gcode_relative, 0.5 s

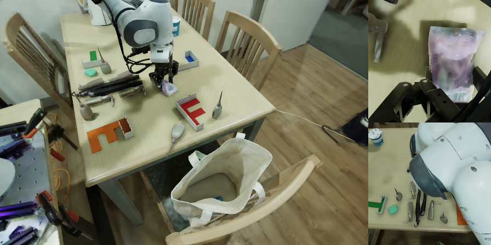R 616 194 14, 0 0 -100, 97 24 0, 55. Camera 353 -426 584, 31 54 -78, 87 -50 0

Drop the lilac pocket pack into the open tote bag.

G91 G1 X-3.2 Y-42.5 Z53.3 A0.1 B-0.3 C6.5 S15.6
